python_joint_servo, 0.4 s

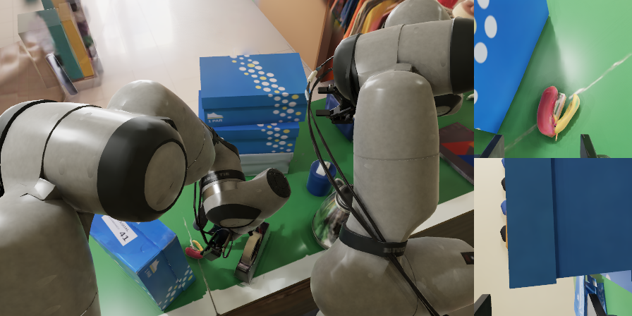R joints -14 41 -41 -110 84 63 -59, 511 -428 328, 46 88 -10, -8 -7 -99, 78. L joints -25 30 -22 -133 57 134 -149, 342 -35 89, 22 42 -88, 79 -60 -9, 64. Camera -97 58 1003, 58 -24 -78, -38 -93 0
right.servo_j([-0.248, 0.714, -0.712, -1.927, 1.468, 1.099, -1.033])
right.gripper.move(0.078)
left.servo_j([-0.443, 0.527, -0.384, -2.318, 1.003, 2.336, -2.596])
left.gripper.move(0.064)

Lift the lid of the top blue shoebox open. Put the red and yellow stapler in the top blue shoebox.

right.servo_j([-0.289, 0.754, -0.685, -1.876, 1.480, 1.046, -1.061])
left.servo_j([-0.514, 0.560, -0.337, -2.286, 1.040, 2.310, -2.658])
